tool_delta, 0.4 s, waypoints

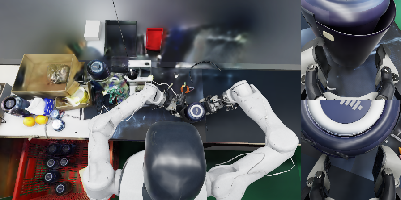R 303 1113 302, -71 67 -19, -35 -11 93, 70. L 194 1121 287, 86 42 -30, -33 1 -94, 74. Camera 1219, 0 95 30, 100 1 0

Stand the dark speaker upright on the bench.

R501510505506501506498 L494493497498504495495
